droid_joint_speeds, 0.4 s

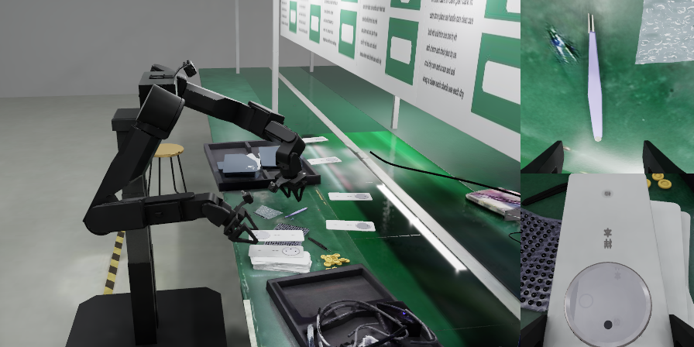R joints 30 10 -15 -124 -16 -1 43, 271 -320 75, 80 -11 -59, -14 -99 0, 74. L joints 67 -2 -85 63 24 -79 -60, 456 -17 67, 19 14 -97, -60 80 -1, 50. Camera 88 -1758 806, 13 93 -34, 99 -14 0

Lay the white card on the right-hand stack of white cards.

[0.00, 0.01, -0.01, 0.00, -0.01, 0.01, 0.00, 0.36, 0.09, 0.07, -0.25, -0.14, -0.40, 0.16, 0.61, 0.51]
